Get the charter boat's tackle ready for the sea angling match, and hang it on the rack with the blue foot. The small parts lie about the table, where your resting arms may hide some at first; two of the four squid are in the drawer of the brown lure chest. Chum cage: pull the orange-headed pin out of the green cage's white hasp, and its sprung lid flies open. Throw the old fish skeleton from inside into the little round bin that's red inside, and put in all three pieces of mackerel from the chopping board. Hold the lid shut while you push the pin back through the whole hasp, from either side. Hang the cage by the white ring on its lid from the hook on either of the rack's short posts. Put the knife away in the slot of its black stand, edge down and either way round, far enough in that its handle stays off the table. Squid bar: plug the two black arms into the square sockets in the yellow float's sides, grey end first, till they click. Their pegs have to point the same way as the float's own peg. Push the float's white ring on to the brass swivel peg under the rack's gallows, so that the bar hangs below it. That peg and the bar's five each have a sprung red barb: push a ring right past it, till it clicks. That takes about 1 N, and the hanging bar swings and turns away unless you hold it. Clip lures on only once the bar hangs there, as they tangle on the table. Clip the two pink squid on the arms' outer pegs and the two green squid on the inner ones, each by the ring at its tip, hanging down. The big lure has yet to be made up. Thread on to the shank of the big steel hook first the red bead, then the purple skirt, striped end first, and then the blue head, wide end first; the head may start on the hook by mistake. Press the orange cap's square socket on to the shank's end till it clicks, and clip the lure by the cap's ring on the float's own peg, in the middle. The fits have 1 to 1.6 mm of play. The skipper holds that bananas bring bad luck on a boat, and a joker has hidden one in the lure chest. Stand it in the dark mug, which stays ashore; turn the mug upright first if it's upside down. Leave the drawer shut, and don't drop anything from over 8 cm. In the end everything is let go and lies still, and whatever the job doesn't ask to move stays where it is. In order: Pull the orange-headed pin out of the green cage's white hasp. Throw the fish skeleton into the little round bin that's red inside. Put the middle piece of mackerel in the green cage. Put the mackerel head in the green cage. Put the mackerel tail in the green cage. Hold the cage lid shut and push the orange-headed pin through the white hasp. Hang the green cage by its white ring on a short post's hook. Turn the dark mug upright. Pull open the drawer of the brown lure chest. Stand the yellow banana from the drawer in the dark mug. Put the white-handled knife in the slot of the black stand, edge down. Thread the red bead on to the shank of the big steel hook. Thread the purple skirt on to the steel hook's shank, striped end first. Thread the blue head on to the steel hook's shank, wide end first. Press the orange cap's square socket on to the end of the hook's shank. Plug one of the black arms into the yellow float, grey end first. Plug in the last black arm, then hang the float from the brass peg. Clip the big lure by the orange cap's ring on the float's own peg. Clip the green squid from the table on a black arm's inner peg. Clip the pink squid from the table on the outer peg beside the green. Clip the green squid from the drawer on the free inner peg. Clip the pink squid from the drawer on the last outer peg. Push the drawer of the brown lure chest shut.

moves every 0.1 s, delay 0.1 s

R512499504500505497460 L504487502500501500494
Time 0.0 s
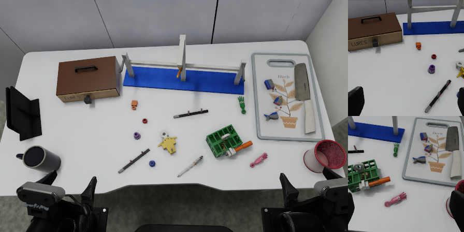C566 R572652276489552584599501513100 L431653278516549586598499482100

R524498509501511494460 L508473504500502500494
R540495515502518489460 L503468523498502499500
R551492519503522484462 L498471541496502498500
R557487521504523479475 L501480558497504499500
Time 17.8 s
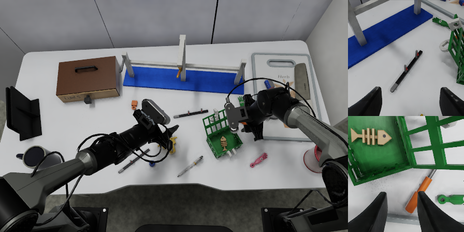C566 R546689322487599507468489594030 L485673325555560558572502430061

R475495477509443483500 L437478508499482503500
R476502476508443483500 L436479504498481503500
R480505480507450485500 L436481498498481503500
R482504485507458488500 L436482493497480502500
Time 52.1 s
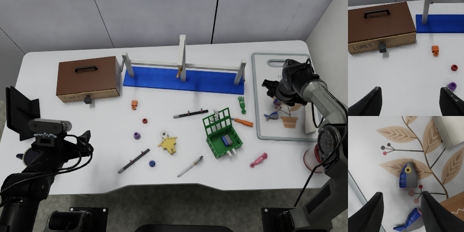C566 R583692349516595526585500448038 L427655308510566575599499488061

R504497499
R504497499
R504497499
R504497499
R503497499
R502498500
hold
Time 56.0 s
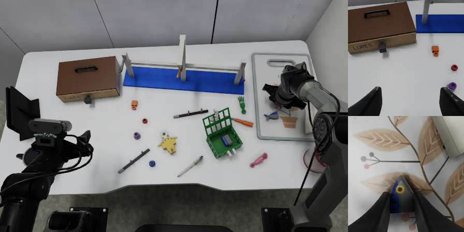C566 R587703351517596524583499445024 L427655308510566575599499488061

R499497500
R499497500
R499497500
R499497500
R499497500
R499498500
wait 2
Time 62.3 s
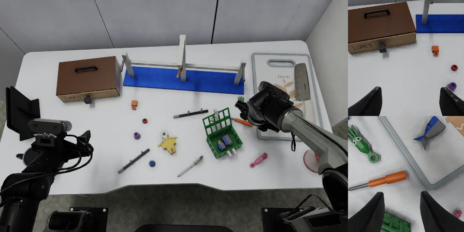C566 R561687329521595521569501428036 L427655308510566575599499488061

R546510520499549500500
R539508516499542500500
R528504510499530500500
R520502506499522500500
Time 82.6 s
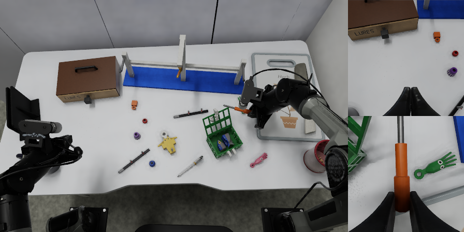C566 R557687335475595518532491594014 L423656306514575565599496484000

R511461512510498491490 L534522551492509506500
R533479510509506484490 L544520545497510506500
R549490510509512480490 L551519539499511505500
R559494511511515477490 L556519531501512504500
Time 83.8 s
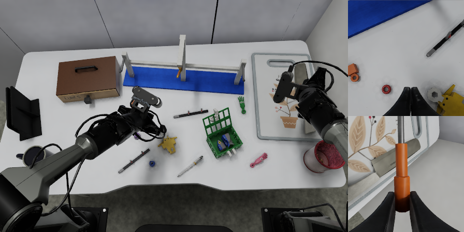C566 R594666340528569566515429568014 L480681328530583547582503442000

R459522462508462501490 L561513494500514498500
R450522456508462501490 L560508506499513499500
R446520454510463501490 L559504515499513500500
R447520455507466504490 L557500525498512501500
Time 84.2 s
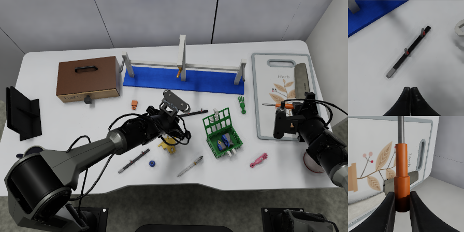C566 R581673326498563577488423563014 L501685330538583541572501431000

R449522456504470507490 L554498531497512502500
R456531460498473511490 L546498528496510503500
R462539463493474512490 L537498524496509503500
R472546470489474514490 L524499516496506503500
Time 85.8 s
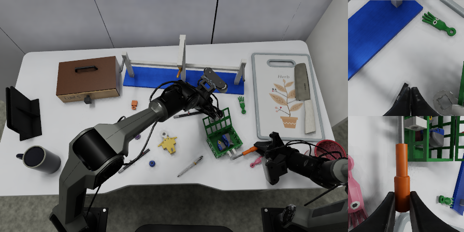C566 R562701308443567548470429563014 L522685343541586530560499420000

R494498500500500504490
R495498500500500504490
R495498500500500504490
R495498500500500504490
R494498500500500504490
R494498500500501504490
R495498500500501504490
R495498499500500504490
R495498500500500504490
R494498499500500504490
R494498500500500504490
R494498500500500504490
R494498499500500504490
R495498499500500504490
R495498500500500504490
R494498500500500504490
R494498500500500504490
R495498499500501504490
R493499502501500503490 L504504496
R492499505502500502490 L507509492
R492499504 L510507486
R495499502 L512505480
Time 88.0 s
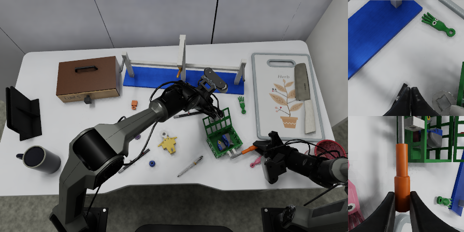C566 R561700309443566549469428561014 L524685341542586530561499421000

R496500500 L512498478
R496500499499500503490 L510490478
R496500499 L509486479
R496500499499500503490 L508486477
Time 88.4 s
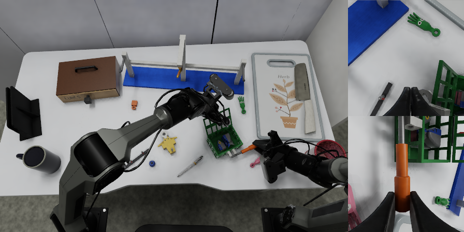C566 R561700309444566550469427561014 L527683335542585531561499421000

R496500500499501503490 L509489474
R496500500499501503490 L510491472
R496500500499501503490 L513495468
R496500500499501503490 L515498463
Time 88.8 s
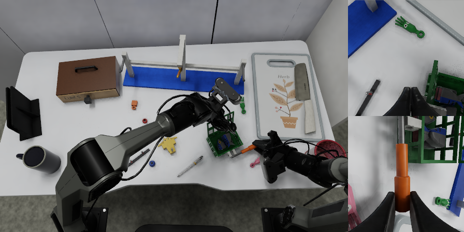C566 R560700309444566549469428561014 L530679329542585531561499421000

R497500500499501503490 L516506460
R497500500499501503490 L516512460
R497499500500501503490 L514524464
R497499500500501503490 L512532469499501501500
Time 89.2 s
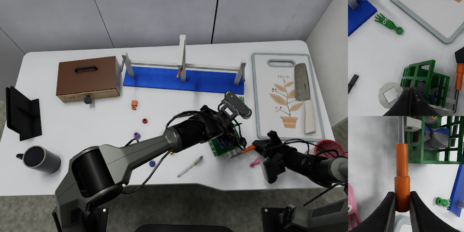C566 R560700309444567549468428561014 L536679317542585531561499421000

R496499500499501503490 L510540476
R496499500499501504490 L508546481
R497499500499501504490 L507543485
R497499500500501503490 L505538487
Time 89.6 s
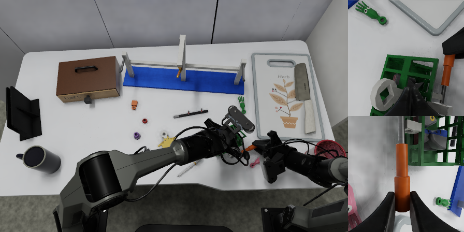C566 R560700309444566549469428562014 L538688312542585531561499421000

R496499500500500503490 L502529490499501502500
R496499500500500503490 L499522491499501503500
R496499499500500503490 L495521492498501505500
R496499499500500503490 L492523492498500506500
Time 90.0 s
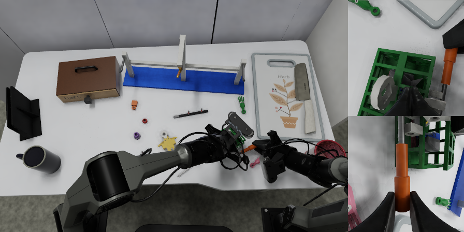C566 R561700309444566549469428562014 L539693311542585531561499421000

R496499499500500503490 L490526492498500508500
R496499499500500503490 L487528492497500509500
R496499500500500503490 L485529492497500509500
R496499499 L483529493497500510500
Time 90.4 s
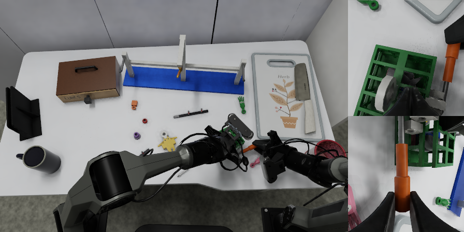C566 R560700309443566549469428562014 L538696310540587530562500421000

R497500499 L485526493497500509500
R497500500 L487524494498500508500
R497499500 L488523494498500508500
R498499500 L488521494498500507500
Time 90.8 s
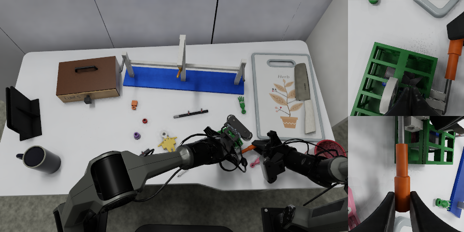C566 R560700309443566549469428562014 L538697310538587530562500421000

R498499500 L489520494498500507500
R498499500 L489520494498500507500
R498499500 L489520494498500507500
R498499500 L489520494498500507500
L489520494498500507500
L489519495498500506500
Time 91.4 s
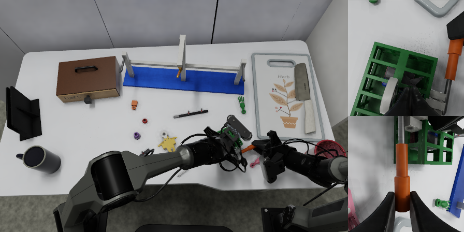C566 R560700309442566549469427562014 L538698310538587530562500421000

L489519495498500506500
L489519495498500507500
R502500497500502501490 L489519495498500507500
R507500495500503501490 L489519495498500506500
R516501500500503501490 L489519495498500506500
R523502505 L490519494498500506500
R526501511 L490519495498500506500
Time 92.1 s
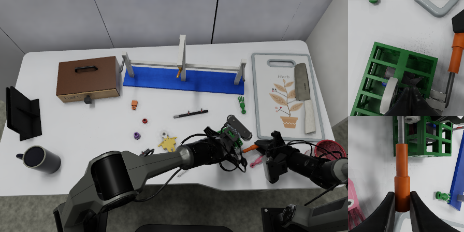C566 R564700310443564552474427563014 L538698310538587530562500421000

R527500516 L489519495498500507500
R519500516 L489519495498500507500
R510500515 L489519495498500506500
R498500507 L490518495498500506500
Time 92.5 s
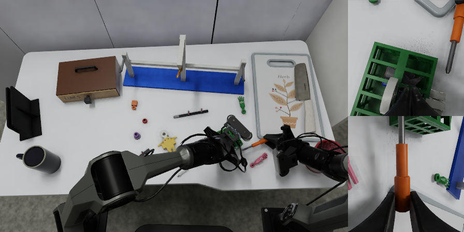C566 R571700315443564552473426562014 L538698310538587530562500421000

R490501499 L489519495498500507500
R491502497 L489519494498500507500
R496502497 L489519495498500506500
R499501498 L489519495498500506500
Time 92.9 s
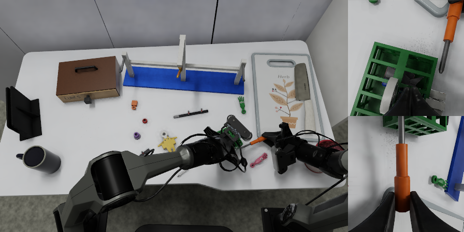C566 R569700316442563551474426562014 L538698310538587530562500421000

R500501498 L490519495498500506500
R500501498 L489519495498500506500
R501501498 L489519495498500506500
R501501498 L490519495498500506500
R501501499 L489519495498500506500
R501501499 L489519495498500506500
R501501498 L490519495498500506500
R501501499 L489519495498500507500
R501501499 L489519495498500507500
R501501498 L489519495498500506500
R501501499 L489519495498500506500
R501501499 L490519495498500506500
R501501499 L489519495498500506500
R501501499 L489519495498500507500
R501501498 L490519495498500506500
R502501498 L489519495498500506500
R502502498 L489519495498500506500
R502502499 L489519495498500506500
R501502499 L489519495498500506500
R501502498 L489519495498500507500
R502502498 L490519495498500506500
R502502498 L489519495498500506500
R499502497 L489519495498500507500
R495502496 L490519495498500506500
R494502495 L489519495498500506500
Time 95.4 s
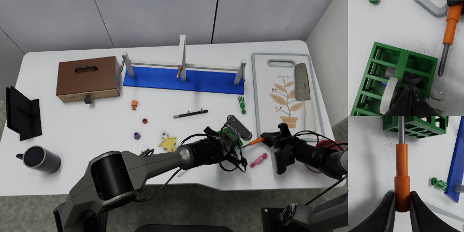C566 R568700316442563551474426562014 L538698310538587530562500421000

R494502495 L489519495498500506500
R497502496 L489519495498500506500
R500502498 L489519495498500506500
R502502499 L489519495498500507500
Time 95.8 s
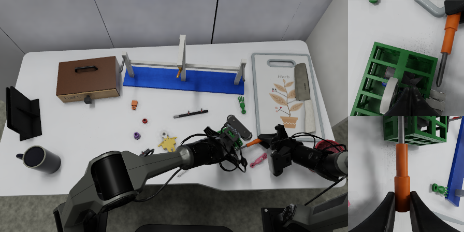C566 R565700314442563551474426562014 L538698310538587530562500421000

R502502498 L490518495498500506500
R501502498 L490518495498500506500
R502502499 L490518495498500506500
R502502499 L490518495498500506500
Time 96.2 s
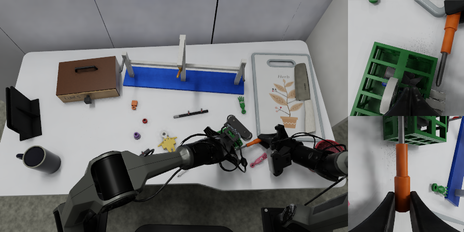C566 R565700314442563551474426562014 L538698310538587530562500421000

R502502498 L490518495498500506500
R502502498 L490518495498500506500
R501502498 L490518495498500506500
R501502498 L490518495498500506500
R502502498 L490518495498500506500
R502502498 L490518495498500506500
R502502498 L490518495498500506500
R502502498 L490518495498500506500
R501502498 L490518495498500506500
R501502498 L490518495498500506500
R501502499 L490518495498500506500
R501501499 L490518495498500506500
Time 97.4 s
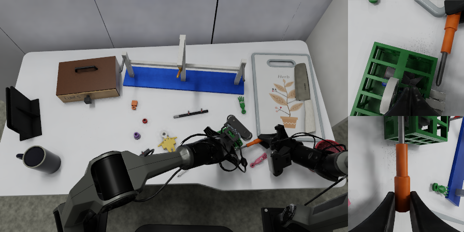C566 R566700314442564551474426562014 L538698310538587530562500421000

L490518495498500506500
L490518495498500506500
R501501499 L490518495498500506500
R501501499 L490518495498500506500
L490518495498500506500
L490518495498500506500
L490518495498500506500
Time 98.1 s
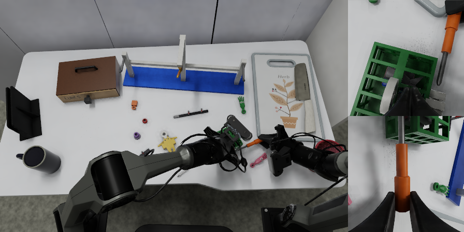C566 R566700314443565551473427563014 L538698310538587530562500421000

L490518495498500506500
R499500499 L490518495498500506500
R498501499 L490518495498500506500
R496501498 L490518495498500506500
R496501498 L490518495498500506500
R495500498 L490518495498500506500
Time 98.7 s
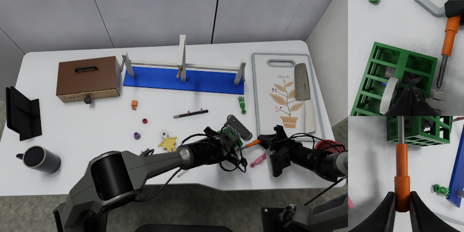C566 R565701314443565551473427562014 L538698310538587530562500421000

R495500498 L490518495498500506500
R494500498 L490518495498500506500
R493500498 L490518495498500506500
R495500499 L490518495498500506500
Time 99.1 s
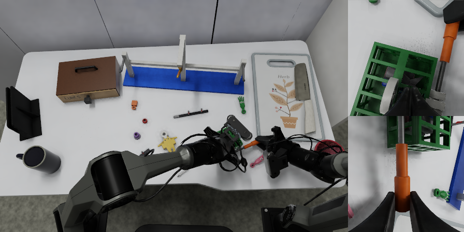C566 R563701313443565551473427562014 L538698310538587530562500421000

R495500498 L490518495498500506500
R494500498 L490518495498500506500
R495500498 L490518495498500506500
R495500498 L490518495498500506500
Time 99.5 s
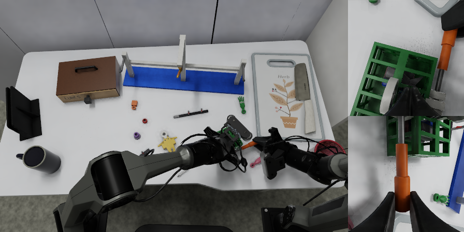C566 R560701312443565551473427562014 L538698310538587530562500421000

R494500498 L490518495498500506500
R495500498 L490518495498500506500
R495500498 L490518495498500506500
R494500498 L490518495498500506500
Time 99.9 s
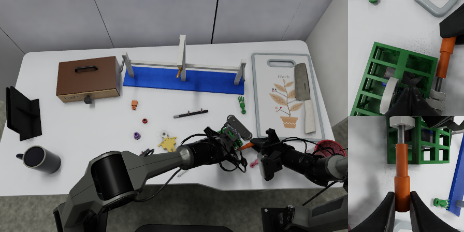C566 R558701311443565551472427562014 L538698310538587530562500421000

R495500498 L490518495498500506500
R495500498 L490518495498500506500
R494500498 L490518495498500506500
R495500499 L490518495498500506500
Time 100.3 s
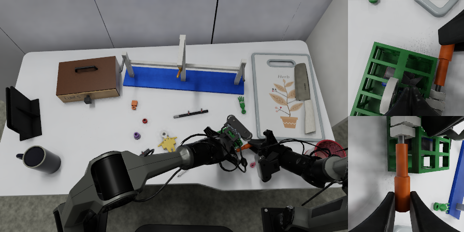C566 R556701310443565551472427562014 L538698310538587530562500421000

R497500500 L490518495498500506500
L490518495498500506500
L490518495498500506500
L490518495498500506500
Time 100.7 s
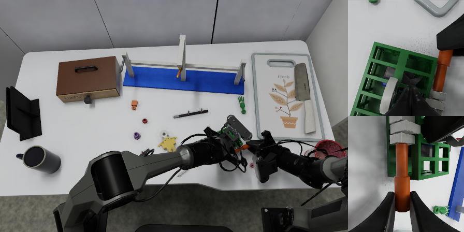C566 R555701310443565551473427562014 L538698310538587530562500421000

L490518495498500506500
L490518495498500506500
L490518495498500506500
L490518495498500506500
R500500500500500500514 L490518495498500506500
R500500500500500500512 L489518495498500506500
R500500500500500500509 L494510497498500506500
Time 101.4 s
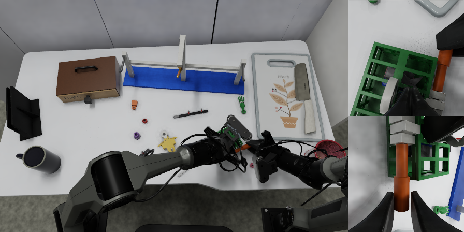C566 R555701310443565551473427562025 L538698310538587530562500421000

R500500500 L499502499498500506500
R505495495 L500498500498500506500
R510489491 L502496500499500504500
R518483491501501499522 L502491498
